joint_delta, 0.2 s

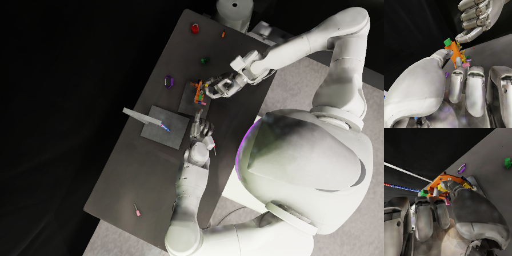R joints 41 -80 23 120 130 -19 -13, 408 -163 200, 95 29 -15, 27 -95 -12, 11, tips -47 -78 195, -45 -94 194, -29 -70 100, -9 -76 95, 8 -85 85. L joints 96 -36 -43 106 61 4 5, 386 -59 179, 22 -93 29, -13 -33 -94, 15, tips -43 85 191, -41 105 190, -23 78 97, -4 79 90, 17 85 83. Camera 347 107 1089, 4 -9 -100, -90 -44 0

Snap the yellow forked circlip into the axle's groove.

R500503499497505496502489t500501500 L500500500500500500500501t500501500i500500500m500500500
